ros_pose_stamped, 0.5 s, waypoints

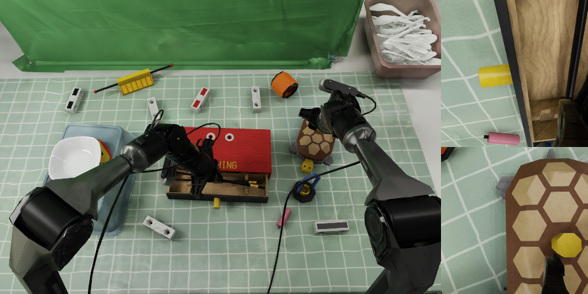R 451 -282 103, 40 -14 -91, -37 -93 -1, 38. L 308 0 74, -3 -41 -91, 99 -16 4, 5. Camera 6 -30 848, 45 2 -89, 2 -100 -2
right_pose: {position: {x: 0.4506, y: -0.2822, z: 0.1026}, orientation: {x: 0.959, y: -0.184, z: 0.213, w: 0.034}}
right_gripper: {position: 0.0381}
left_pose: {position: {x: 0.3078, y: 0.0002, z: 0.0744}, orientation: {x: 0.749, y: 0.629, z: -0.145, w: 0.149}}
left_gripper: {position: 0.0050}

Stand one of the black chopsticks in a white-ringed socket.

right_gripper: {position: 0.0386}
left_pose: {position: {x: 0.3349, y: -0.0088, z: 0.1084}, orientation: {x: 0.851, y: 0.471, z: -0.043, w: 0.227}}
left_gripper: {position: 0.0000}
